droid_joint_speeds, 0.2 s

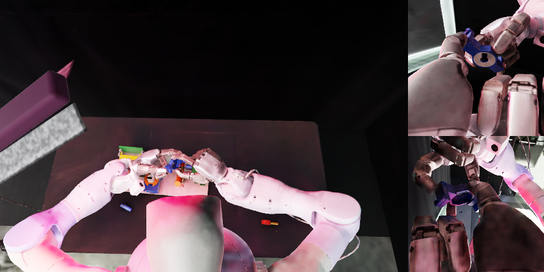R joints 76 -49 -10 110 -109 -54 -3, 380 50 291, 28 92 -27, -63 -4 -78, 35, tips -53 -67 200, -50 -112 201, -28 -74 101, -8 -76 93, 11 -84 84. L joints 64 -56 5 93 -17 32 22, 373 62 283, -46 -79 41, 63 -61 -48, 73, tips -58 55 198, -58 143 197, -28 79 96, -7 80 91, 12 87 82. Camera 74 -35 1201, 41 -1 -91, -3 -100 0

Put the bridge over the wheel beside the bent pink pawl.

[0.00, 0.00, 0.00, 0.00, 0.00, 0.00, 0.00, 0.60, 0.000, 0.000, 0.000, 0.000, 0.000, 0.000, 0.000, 0.000, 0.000, 0.000, 0.000, 0.000, 0.000, 0.000, 0.000, 0.00, 0.00, 0.01, 0.00, 0.00, 0.00, 0.00, 0.70, 0.000, 0.000, 0.000, 0.000, 0.000, 0.000, 0.000, 0.000, 0.000, 0.000, 0.000, 0.000, 0.000, 0.000, 0.000]
